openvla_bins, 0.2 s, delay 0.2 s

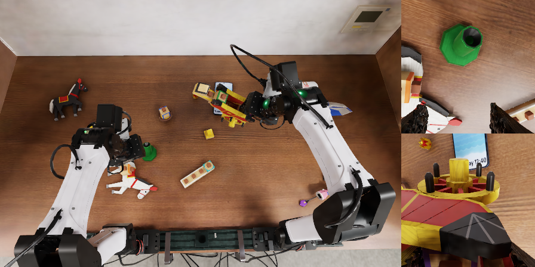R 153 -70 761, -37 2 93, 87 36 33, 47. L -207 64 767, 14 20 97, 94 -35 -6, 50. Camera 860, 1 -39 -92

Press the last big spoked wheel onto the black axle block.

141 134 127 132 138 105 3 122 135 125 123 125 143 137
